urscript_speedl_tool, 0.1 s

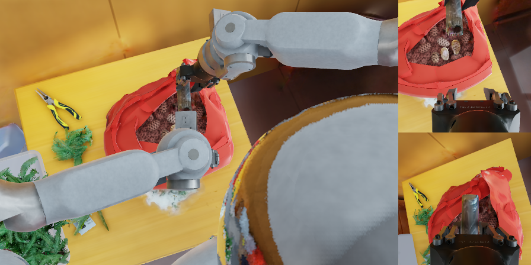R -34 1037 527, -35 93 12, 94 34 6, 34. L -1 1080 364, 9 95 31, 100 -10 -1, 56. Camera 1289, 0 93 37, 100 0 0

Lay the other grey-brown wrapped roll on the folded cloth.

speedl(in_tool([-0.101, -0.137, 0.064, -0.11, -0.03, 0.08]), a=5) # right
rq_move(255) # right
speedl(in_tool([-0.124, 0.092, 0.085, -0.13, -0.10, 0.11]), a=5) # left
rq_move(117) # left
